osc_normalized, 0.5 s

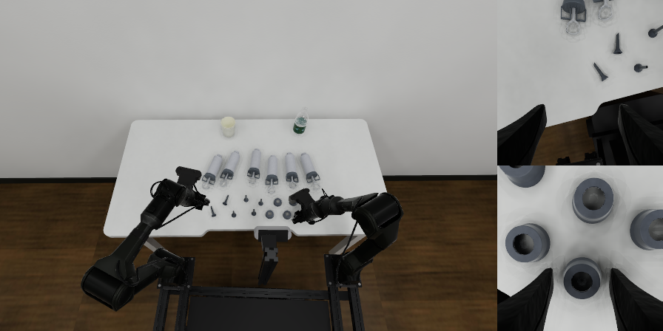R 208 -180 17, 20 14 -97, 49 -87 -3, 47. L 201 233 215, 30 -7 -95, -26 -96 -2, 65. Camera -164 45 1079, 50 -1 -87, -1 -100 0

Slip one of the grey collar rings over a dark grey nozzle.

[-0.004, 0.006, -0.004, 0.003, -0.001, 0.017, 0.14, 0.286, -0.228, -0.139, 0.089, 0.184, -0.016, -0.33]
